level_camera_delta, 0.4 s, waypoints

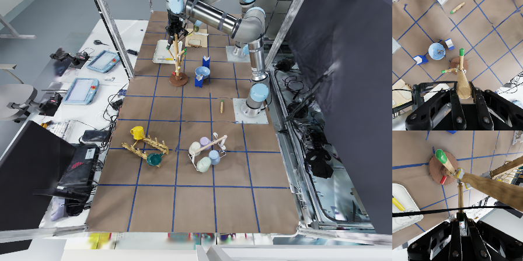R -198 748 1177, -47 78 -42, -8 -51 -86, 14. L -128 633 1105, 0 100 -1, -65 -1 -76, 35. Camera 1015, 2 87 49, 100 -3 0

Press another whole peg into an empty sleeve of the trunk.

R505506496500500499486 L500500500500500500465
